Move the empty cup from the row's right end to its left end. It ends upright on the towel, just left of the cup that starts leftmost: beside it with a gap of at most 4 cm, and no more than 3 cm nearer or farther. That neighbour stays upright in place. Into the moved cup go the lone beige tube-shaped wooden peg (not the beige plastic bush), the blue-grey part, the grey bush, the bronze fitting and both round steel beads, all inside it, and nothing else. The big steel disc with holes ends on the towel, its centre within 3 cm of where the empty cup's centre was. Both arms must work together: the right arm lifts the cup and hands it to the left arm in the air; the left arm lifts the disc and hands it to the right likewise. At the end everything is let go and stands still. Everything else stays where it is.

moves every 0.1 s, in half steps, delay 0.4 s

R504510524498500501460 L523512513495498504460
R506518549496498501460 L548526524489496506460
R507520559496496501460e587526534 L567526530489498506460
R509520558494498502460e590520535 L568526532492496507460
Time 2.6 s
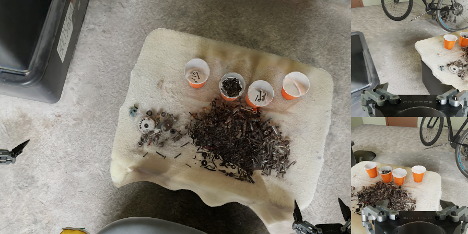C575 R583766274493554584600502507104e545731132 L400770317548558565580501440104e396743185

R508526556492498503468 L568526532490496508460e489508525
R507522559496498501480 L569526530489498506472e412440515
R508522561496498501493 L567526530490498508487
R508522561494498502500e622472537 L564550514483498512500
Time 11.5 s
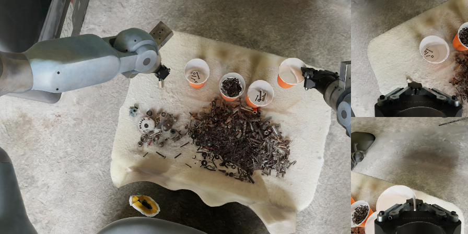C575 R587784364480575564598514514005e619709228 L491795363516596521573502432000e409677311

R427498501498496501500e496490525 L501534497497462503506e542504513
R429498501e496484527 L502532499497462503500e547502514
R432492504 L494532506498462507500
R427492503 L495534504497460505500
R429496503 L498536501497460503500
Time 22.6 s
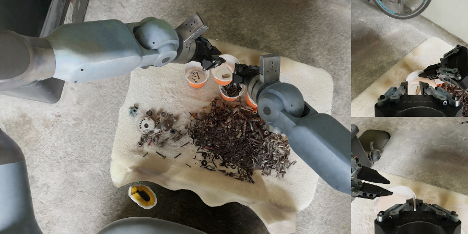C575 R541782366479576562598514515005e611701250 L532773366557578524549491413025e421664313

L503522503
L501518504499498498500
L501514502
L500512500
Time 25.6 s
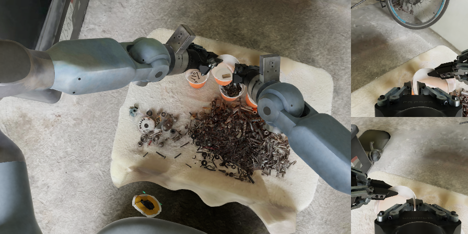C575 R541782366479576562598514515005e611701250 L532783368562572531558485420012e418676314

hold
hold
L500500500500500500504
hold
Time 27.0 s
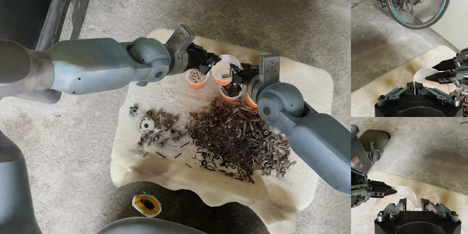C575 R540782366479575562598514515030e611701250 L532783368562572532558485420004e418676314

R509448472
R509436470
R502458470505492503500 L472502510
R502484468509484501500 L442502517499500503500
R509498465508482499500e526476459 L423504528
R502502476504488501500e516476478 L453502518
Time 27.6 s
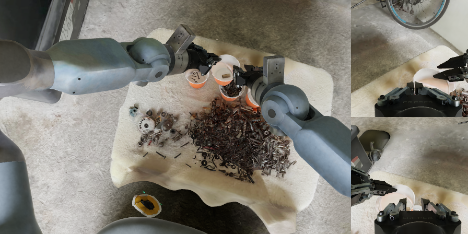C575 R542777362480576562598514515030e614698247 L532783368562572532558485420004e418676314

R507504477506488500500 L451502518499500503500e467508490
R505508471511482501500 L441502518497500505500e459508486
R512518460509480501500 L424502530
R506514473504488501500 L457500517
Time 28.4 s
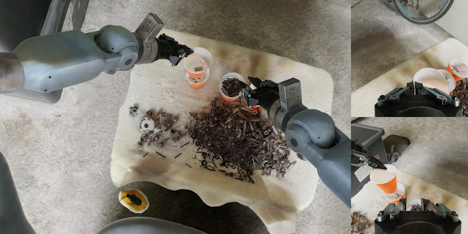C575 R544774351465568564592512537030e621693233 L512784375560574530559485420004e405675309

R506514475506488500500 L453514518499498504500e478518491
R506512468511482501500 L451526517
R516524459508482499500 L436532524497498503500
R513522462508482499500 L460552518
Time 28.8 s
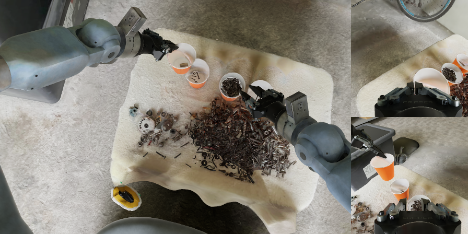C575 R545777345458564564587511547030e623692227 L501784378559575529558485420004e400675307

R511518463509480501500 L486570509
R513520464509482501500 L501578497e517554507
R514516478504490499500 L499554498e507542502
R510514480502492499500 L503538501
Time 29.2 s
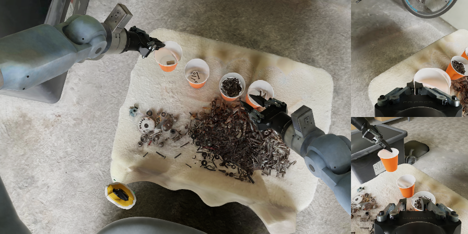C575 R545779338449559562580507559030e625692222 L492789382558576529558485420004e397679306

R506508481504490501500e501508485 L507534502
R511510482504492501500e501510483 L506538498
R508508487504494501500 L502532499
R506506492 L502524499
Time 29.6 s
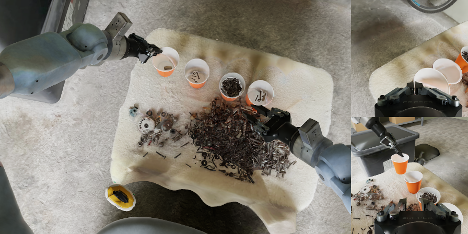C575 R546781332442556559573504568030e625692218 L491801382557577529559486420004e400686307

R506506492502496499500 L504520501
R504506492 L504516501
R506506494502498499500 L502514499
R504504492 L502512499
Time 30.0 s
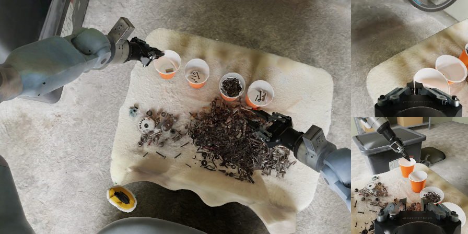C575 R547783329438554557569502573030e626693216 L492807382558577529559485421004e403690308

R506506492502496499500 L503512501
R504506492 L504512501
R505506496 L502512499e499514498
R501502497 L499510496e497512497
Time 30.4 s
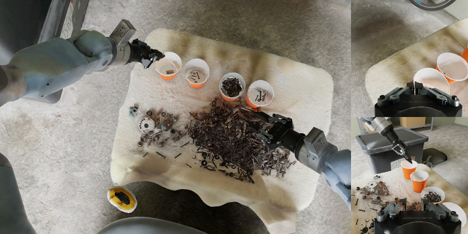C575 R547783328437553557567501574030e626693216 L492810382557577529559486421004e404692308

L496510495
L496510495
L496510495
L496510495
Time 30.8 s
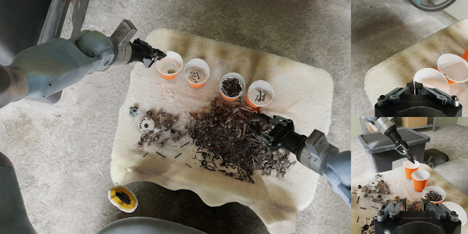C575 R547784327436553556566500575030e626693215 L493810383558576529559486420004e405693308

L496510495
L496510495
L496510495
L496510493501500502522
L496510493501500502522
L496508495498500501518
L496502499498500501506
L496502501
hold
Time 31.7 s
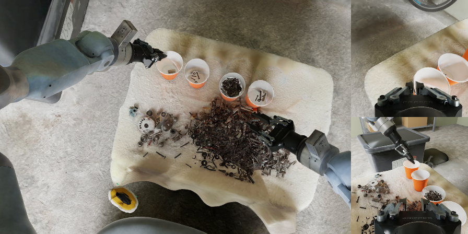C575 R548784327436553556566500575030e626693215 L493811382558576529559486420014e404694308

hold
hold
L488462489
L478420478
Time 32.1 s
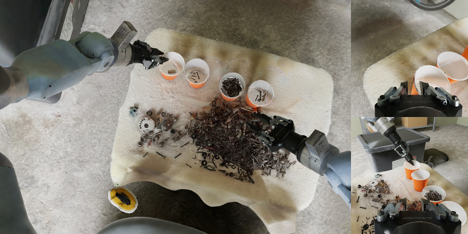C575 R548784327436553556566500575030e626693215 L493811382558576528559485420025e404693308

L476426460497494505500
L483462438494490513500e446474472
L493484422492492513500e458490474
L497488427493490511500
L494498424492490513500
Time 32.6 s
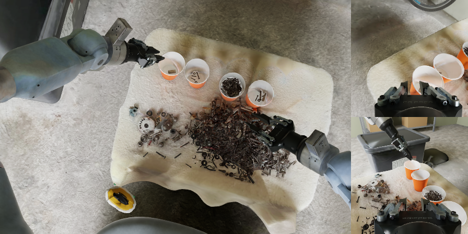C575 R548784327436553556566500575030e626693215 L489803380556577529560486421025e398689306

L493502422492490513500
L490504425492490513500
L490508425492490513500
L490510427492490513500
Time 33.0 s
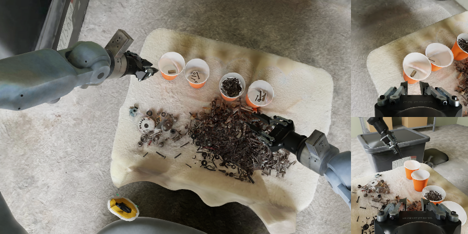C575 R548784327436553556566500575030e626693215 L485800366545584529568488428025e390685301

L490512425492490513500
L488514426492490513500
L487516424492490513500
L487516424492490513500
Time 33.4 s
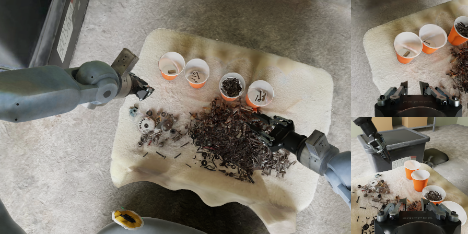C575 R548784327436553556566500575030e626693215 L482802352534590527575492434025e388684300

L488518422490490514500
L487518424490490514500
L488522426491490516500
L487528429491490516500
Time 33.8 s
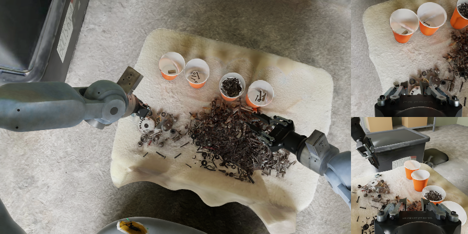C575 R548784327436553556566500575030e626693215 L478805338522594525581496442025e388685300

L490528434492490513500
L492518458494494508500
L497526480
L496534495
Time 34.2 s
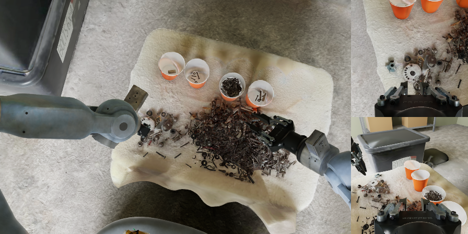C575 R548784327436553556566500575030e626693215 L475809324510598520586501449025e391687302

L496536493e504530499
L496528495e501528497
L499522496
L498518501
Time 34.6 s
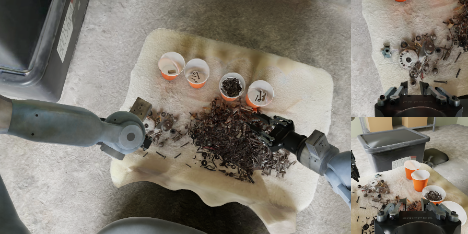C575 R548784327436553556566500575030e626693215 L474814317505598517588504452025e395690304

L502514499
L502512499
L499512498
L499514498
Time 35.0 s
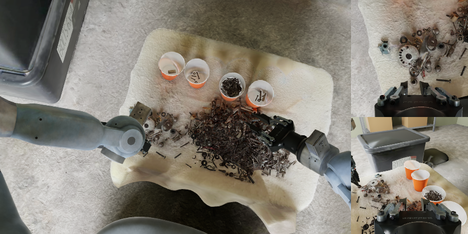C575 R548784327436553556566500575030e626693215 L474819316504599516588504452025e395694304

L499514498
L499508498
L497504499
hold
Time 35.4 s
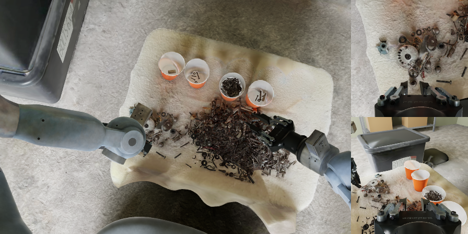C575 R548784327436553556566500575030e626693215 L474821316505599516588504452025e396696304

hold
hold
L500502500500500500494
L500502500500500500494
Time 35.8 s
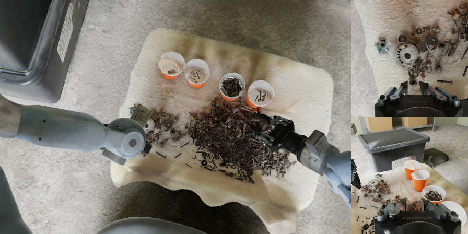C575 R548784327436553556566500575030e626693215 L474823316504599516588504452025e397696304

L500500500500500500487
L500500500500500500488
L500500500500500500490
L500500500500500500492
L500500500500500500495
L500500500500500500495
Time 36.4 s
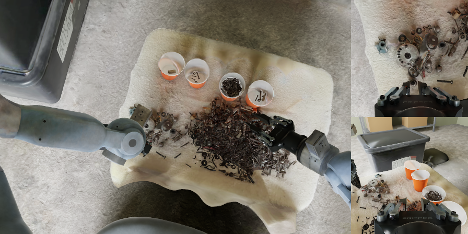C575 R548784327436553556566500575030e626693215 L474823316504599516588504452017e397696304

L503454508501500502504
L505410515
L523414543502500499500
L529444562
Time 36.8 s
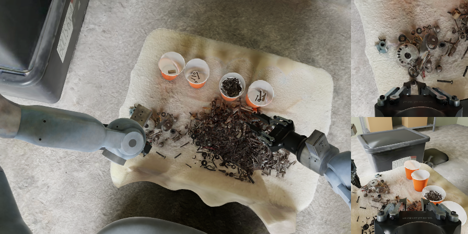C575 R548784327436553556566500575030e626693215 L474823316504599516588504452015e396696304

L528464571501500502500e523490513
L519476551e518494509
L520480552
L522480558
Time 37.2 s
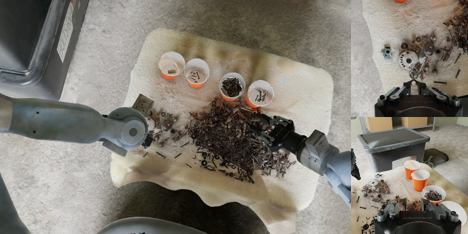C575 R548784327436553556566500575030e626693215 L476811319503599515588505452016e396690304

L529474575501498502500
L522480552
L520480554
L522480560e540474518
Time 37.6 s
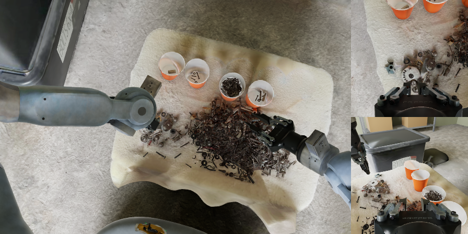C575 R548784327436553556566500575030e626693215 L479806329502599515587505452016e400688307

L531474574e551468521
L517480556503500503500
L513484552
L522484558
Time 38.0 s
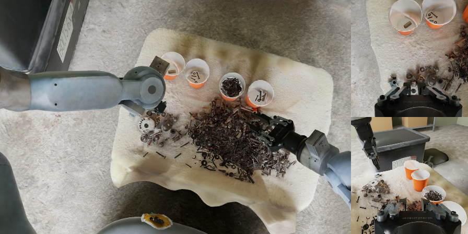C575 R548784327436553556566500575030e626693215 L484803340501599514588505452016e405686309

L527480573501498502500e556478515
L520482552e546474512
L515488556
L518496561
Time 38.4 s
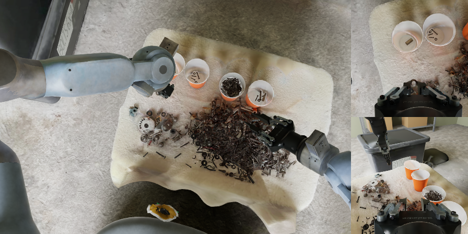C575 R548784327436553556566500575030e626693215 L488800350500599514587507452016e413682312

L527496573501500502500e617428509
L512494555e599432505
L492514558506500506500
L494548544
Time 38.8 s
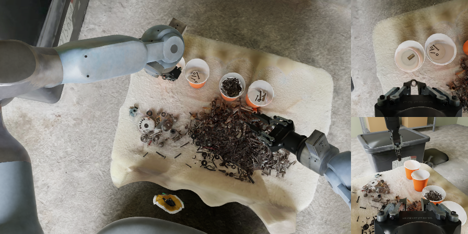C575 R548784327436553556566500575030e626693215 L493797361500599514588506452016e423678315

L501562534
L499536522
L491530511e521522499
L495534504e509528501
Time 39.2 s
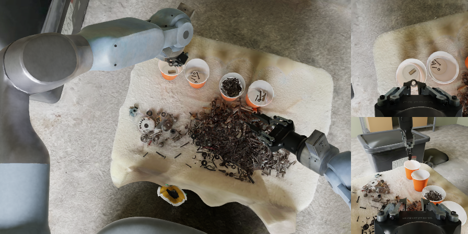C575 R548784327436553556566500575030e626693215 L497800371500599514587507452016e439671316

L496538499
L499530498
L503522501
L501518502e496528499
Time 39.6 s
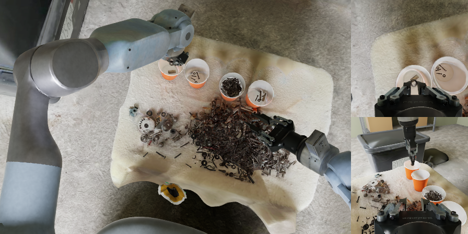C575 R548784327436553556566500575030e626693215 L497808375499599514587508452016e446676316

L501516502e494526500
L502514499
L500510500
L500510500
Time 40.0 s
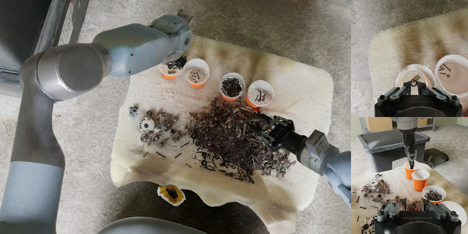C575 R548784327436553556566500575030e626693215 L496814375499599514587508452016e446681316

L500510500
L502508499
L502504499
hold
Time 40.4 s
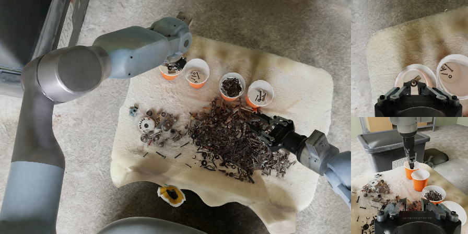C575 R548784327436553556566500575030e626693215 L496816375499599514587508452016e446684316

hold
hold
L503500501500500500514
L503500501500500500511
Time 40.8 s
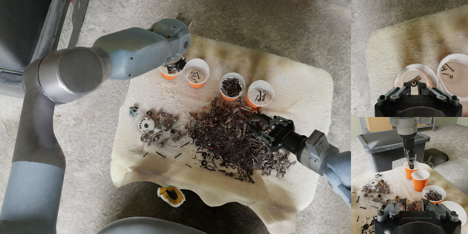C575 R548784327436553556566500575030e626693215 L496818375499599514587508452016e446685316

L502500499498500501508
hold
hold
hold
hold
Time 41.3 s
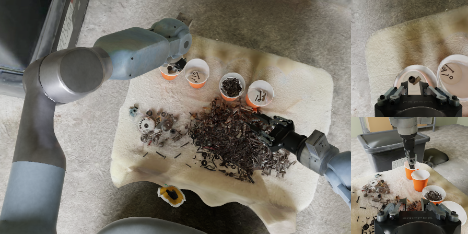C575 R548784327436553556566500575030e626693215 L496818375499599514587508452025e446685316

L502454499
L506408498
L508392497502516499500e522378490
L504406488498532501500e542378480
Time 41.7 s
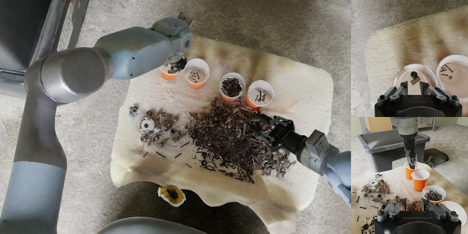C575 R548784327436553556566500575030e626693215 L496818375499599514587508452025e447683316

L489448460497540503500
L478472448499538503500e472446492
L480498422494534500500e451470499
L493502416491532499500
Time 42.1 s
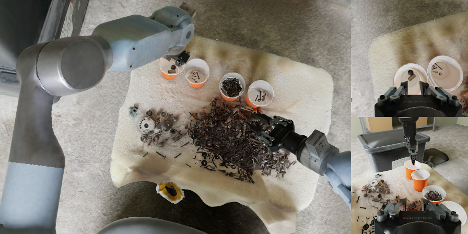C575 R548784327436553556566500575030e626693215 L499803373502599512584505446025e449669315

L500500437493524498500
L495506442495524497500
L490512438497530499500
L492514444496522499500
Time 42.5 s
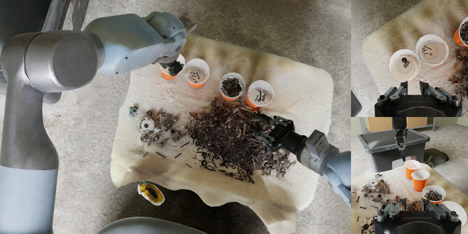C575 R548784327436553556566500575030e626693215 L495798362503600509567505426025e447657313

L492516444494522500500
L488518441496528499500
L490516444496522499500
L490518444496524499500
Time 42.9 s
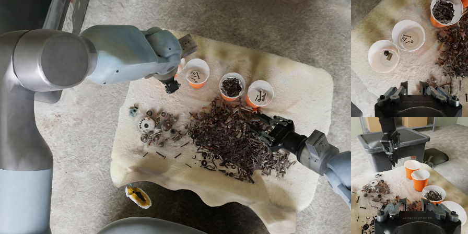C575 R548784327436553556566500575030e626693215 L495800350505600505552502414025e445654312

L490520440495530497500
L490518444496522499500
L488518445496522499500e484508503
L490520438496530499500e480514504
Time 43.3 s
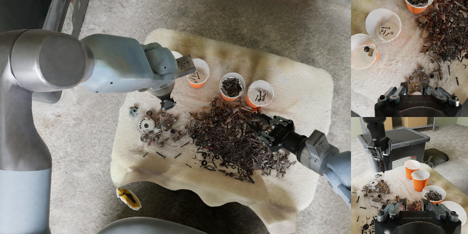C575 R548784327436553556566500575030e626693215 L493803339506600501536499407025e444653312

L495518441493522498500
L498524444493524498500
L495530449495530497500
L491526454496522499500
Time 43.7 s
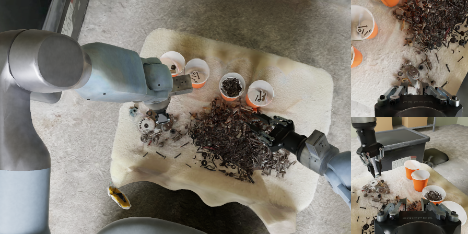C575 R548784327436553556566500575030e626693215 L491807329506600498518497402025e443654312

L494530475498508501500e486534509
L499534490e480542511
L503534491
L505528496
